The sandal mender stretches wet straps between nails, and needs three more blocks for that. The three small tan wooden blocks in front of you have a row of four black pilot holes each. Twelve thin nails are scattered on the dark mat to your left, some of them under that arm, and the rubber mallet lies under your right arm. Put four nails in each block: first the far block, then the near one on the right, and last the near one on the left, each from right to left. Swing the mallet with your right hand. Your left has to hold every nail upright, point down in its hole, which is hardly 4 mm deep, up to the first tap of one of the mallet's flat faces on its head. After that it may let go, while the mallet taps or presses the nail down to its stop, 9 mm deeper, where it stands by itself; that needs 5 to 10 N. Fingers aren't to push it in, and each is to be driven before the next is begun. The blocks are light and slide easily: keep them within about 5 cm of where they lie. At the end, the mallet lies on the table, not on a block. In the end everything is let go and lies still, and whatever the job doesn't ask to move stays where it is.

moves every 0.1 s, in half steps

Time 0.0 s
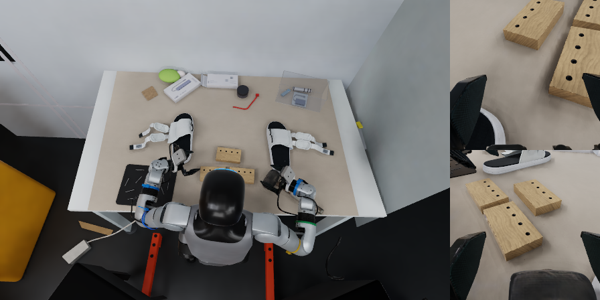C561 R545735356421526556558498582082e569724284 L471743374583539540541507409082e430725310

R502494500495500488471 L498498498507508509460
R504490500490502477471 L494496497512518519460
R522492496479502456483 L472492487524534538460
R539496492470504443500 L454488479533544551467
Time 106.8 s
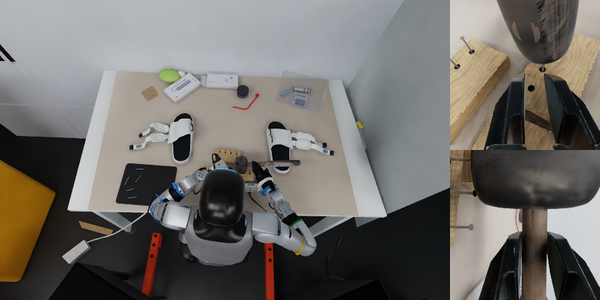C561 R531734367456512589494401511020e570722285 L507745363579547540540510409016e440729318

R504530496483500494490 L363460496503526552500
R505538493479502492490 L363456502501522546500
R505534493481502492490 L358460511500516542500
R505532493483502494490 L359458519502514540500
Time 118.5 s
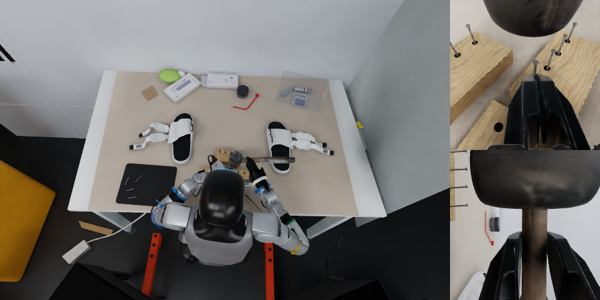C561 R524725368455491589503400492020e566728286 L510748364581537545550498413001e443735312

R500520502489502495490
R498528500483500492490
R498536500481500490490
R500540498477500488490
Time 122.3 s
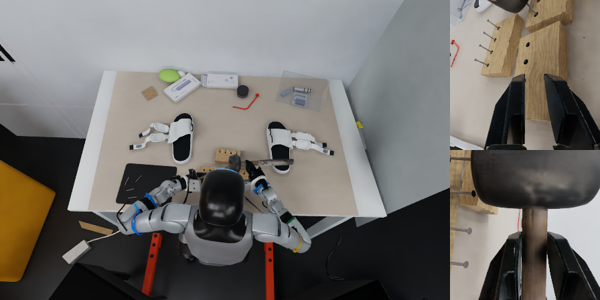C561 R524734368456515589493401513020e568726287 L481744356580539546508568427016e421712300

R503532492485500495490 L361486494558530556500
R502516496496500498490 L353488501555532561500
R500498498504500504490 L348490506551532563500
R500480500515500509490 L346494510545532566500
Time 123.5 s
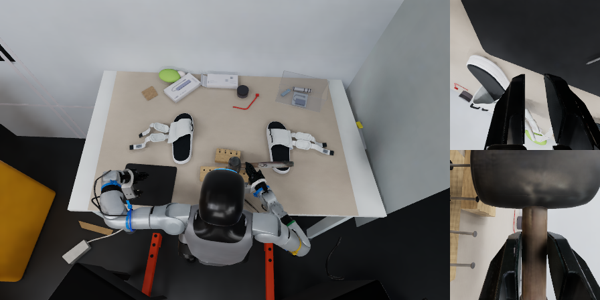C561 R524734366456509589496400508020e567727284 L419745355544581538410542513016e417693302

R483468490511500505490 L416520505519556568500e506466523
R487468493511500505490 L438518504516554559500e508462523
R490468499513500505490 L454516503513550549500
R492468503513498505490 L470514501510536535500
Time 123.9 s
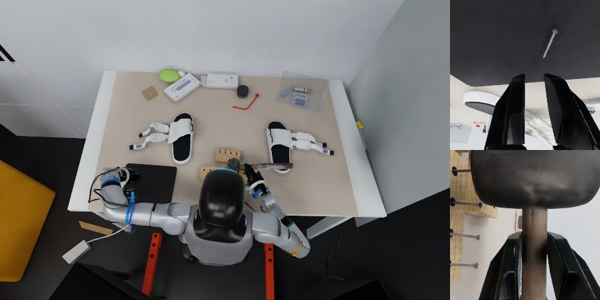C561 R523734364457511589495401509020e566727283 L412748355530590533412513545016e418688306

R492468505513498507490 L476510500507528527500
R494468505513498507490 L482504500506514517500
R494470505513498507490 L482500500503506512500
R494472505513500505490 L484498500503500506500
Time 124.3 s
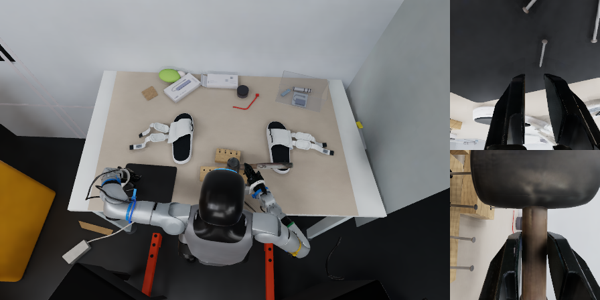C561 R522732365456508589496400507020e566727283 L411750355526591532416505554016e419686307

R496478504508500503490 L486494505504498504500
R500486502 L482496500503496506500
R502494502 L482494502503498506500
L489492509504498504500
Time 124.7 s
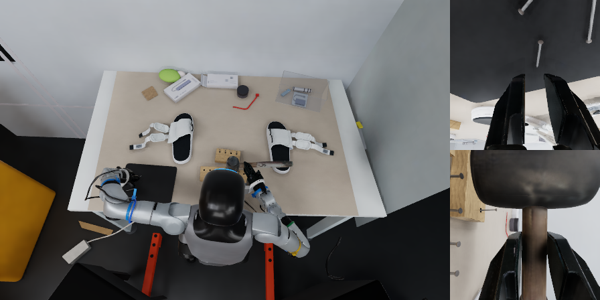C561 R522730365455505589497400504020e566727284 L410749355525591533416504554016e419686307

L492496505
L493504495
L496502496
hold
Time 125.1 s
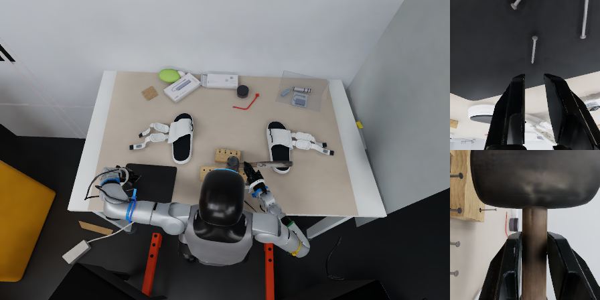C561 R522730365455505589497400504020e566727284 L409749355524591533415503553016e419686307

hold
hold
hold
L500510500
L500518500500502500500
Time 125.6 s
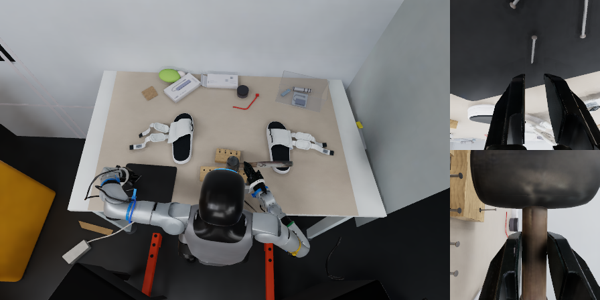C561 R522730365455505589497400504020e566727284 L409750356524591534416503553016e419687308

L500530496
L495538488496502502500
L494540483
L494534483
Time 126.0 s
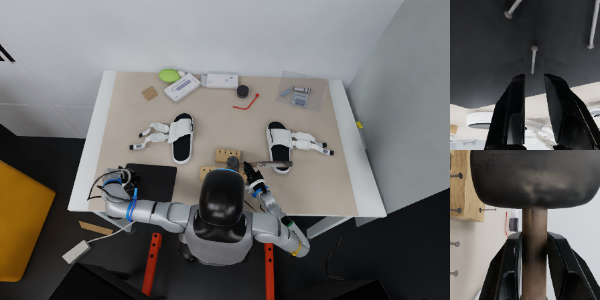C561 R522730365455505589497400504020e566727284 L410754356525591534416502554016e419689309

L497524486
L497516494
L498510498
L500508496
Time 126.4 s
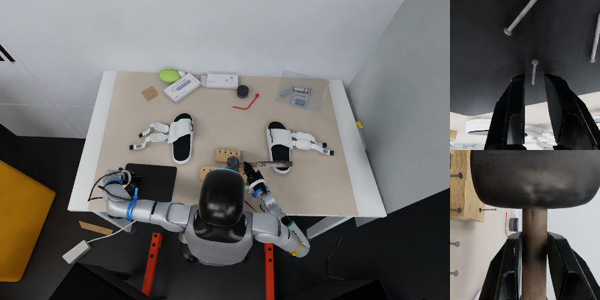C561 R522730365455505589497400504020e566727284 L409756356524591534416502555016e419691310

L499506494
L499506494
L499506494
L499506494
L499506494
L501506494
L501504494
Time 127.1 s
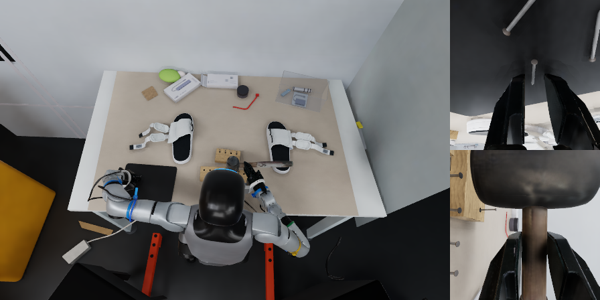C561 R522730365455505589497400504020e566727284 L409756356524591534417501555016e419691310

L502504496
L502504496
L500504496
L500504496
L500504496
L501504494
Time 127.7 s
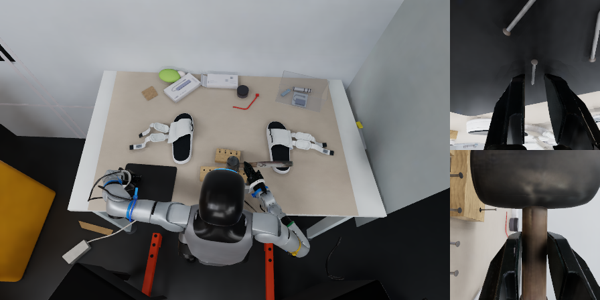C561 R522730365455505589497400504020e566727284 L409756356524591534417502555016e419691310

R498488500504500504490 L501504494498500498484
R496476500509500505490 L502504496498500498484
R481456508519500510490 L498504498500498500494
R463440516529500513490 L496504496
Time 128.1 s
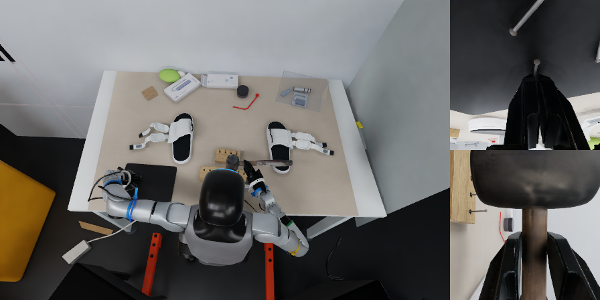C561 R521726366456498590501400498020e565729285 L410756356526591534417503556001e419691310

R452452519529500511490 L498498496497492494500
R452478519521498508490 L498492500499486488500
R463504514508500503490 L502480498495474474500
R473512509 L508468501494466464500e503488508
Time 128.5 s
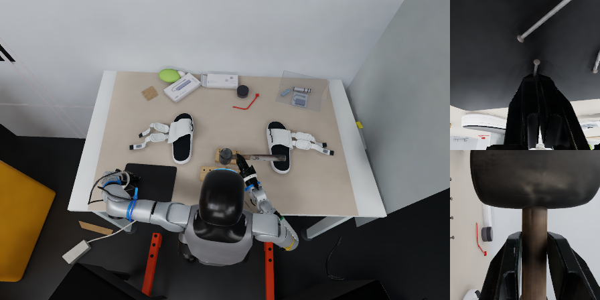C561 R514721369457485589506401487020e559734290 L410756354530590533412512546001e419691310

R484508502 L519452508493456450500e503486510
R490502501 L523444508490450443500
R494498499 L534450502485448435500
R494498499 L545446509485450433500
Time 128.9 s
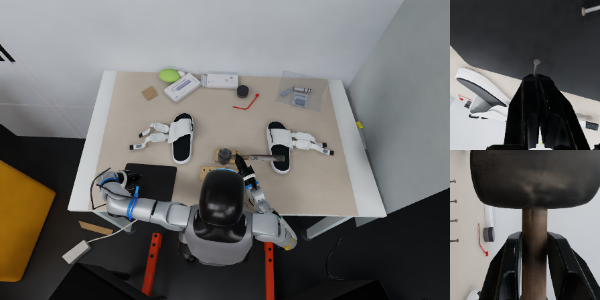C561 R513722370457486589506401487020e558735291 L414748355548580537412544517001e419689311

R494498497 L560448514483454429500
R494498497 L570450515481456430500
R494496497 L582456514476458428500
R496496498 L594460514474462428500
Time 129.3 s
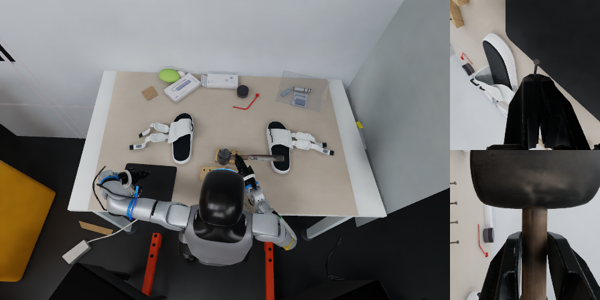C561 R513722370457486589506401487020e558735291 L424742357564565542432573491001e419689311

L604464515471464429500
L614466514469466429500
L622470516467470431500
L624472515465470433500
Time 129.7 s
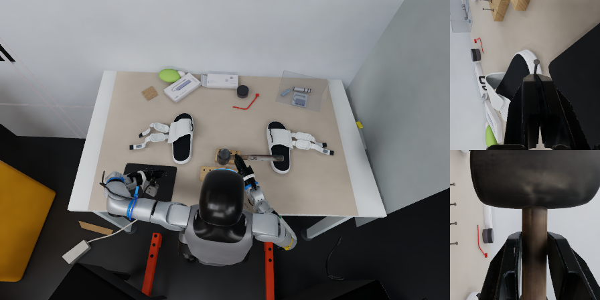C561 R512722370456485589506401486020e558735291 L443739358577544545474587459001e419690311

L630476517459470436500
L636482516453468438500
L641488518448468441500
L641494518442468444500
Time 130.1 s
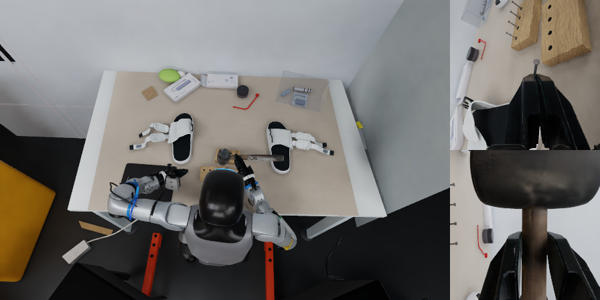C561 R512722370456485589506401486020e558735291 L466738360582530549513574434001e419693311

L634502516437468450500
L628506515431468457500
L612512515426468467500
L602518512423468474500
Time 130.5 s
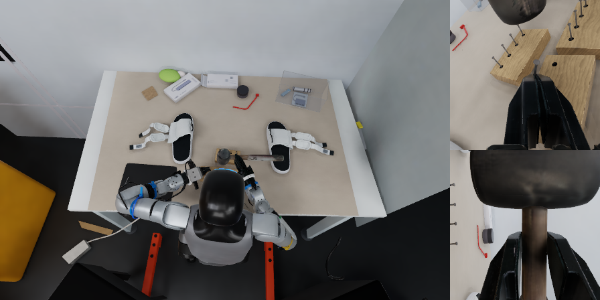C561 R512722370456485589506401486020e558735291 L488740364580529553543536417001e421704316

L575522508428472485500
L557522506437474490500
L531516505453480497500e523526526
L522504504468486497500
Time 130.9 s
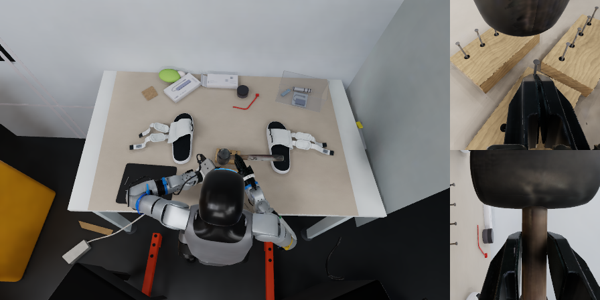C561 R512722370456485589506401486020e558735291 L497746365574543552557502418001e426711322

L511502505486492499500
L507502505
L505498506
L504492504
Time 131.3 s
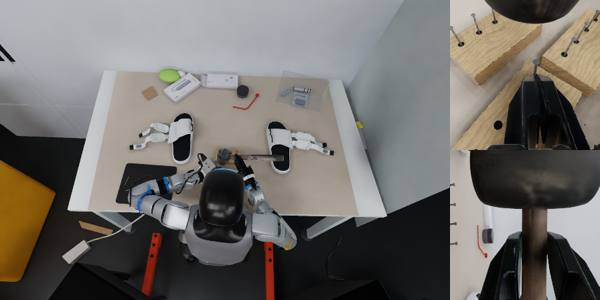C561 R512722370456485589506401486020e558735291 L497748365572547551559498420001e427713323

L506486503
L506486503506502497500
L506484503506502497500
L506484503
L506486501
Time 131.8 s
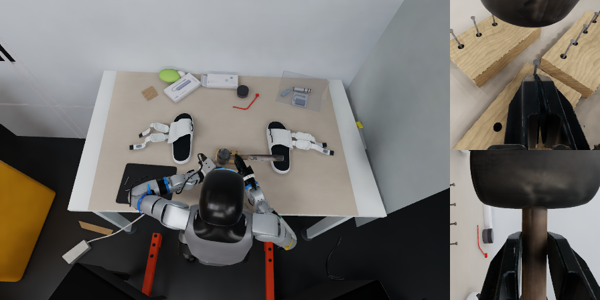C561 R512722370456485589506401486020e558735291 L497747365572546552559498419001e427713323

L504490502
L502494502
hold
hold
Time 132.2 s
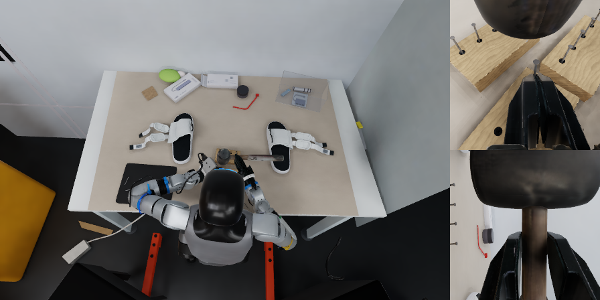C561 R512722370456485589506401486020e558735291 L498746365573545552559499419001e427713323

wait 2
R500504500498500498490 L500504502
R498508500 L500506504
R498510500496498496490 L500510504
R498510500496498496490 L498512502
